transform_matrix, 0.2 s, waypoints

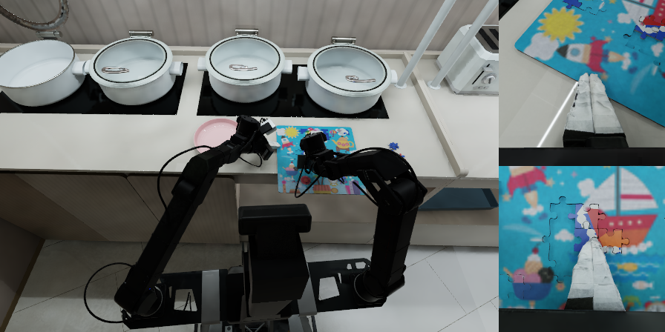R 414 -207 23, 66 -5 -75, -8 -100 0, 0. L 489 -102 15, 36 -79 -50, -91 -41 -1, 0. Camera -113 44 809, 54 -4 -84, -6 -100 0
right matrix: 0.747 -0.082 0.659 0.414 -0.064 -0.997 -0.051 -0.207 0.661 -0.004 -0.750 0.023; gripper: 0.000
left matrix: 0.199 -0.913 0.356 0.489 -0.461 -0.408 -0.788 -0.102 0.865 -0.007 -0.502 0.015; gripper: 0.000

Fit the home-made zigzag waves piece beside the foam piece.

right matrix: 0.733 -0.172 0.659 0.420 -0.132 -0.985 -0.110 -0.227 0.668 -0.006 -0.744 0.037; gripper: 0.033
left matrix: 0.211 -0.910 0.357 0.489 -0.466 -0.415 -0.781 -0.102 0.859 -0.002 -0.512 0.014
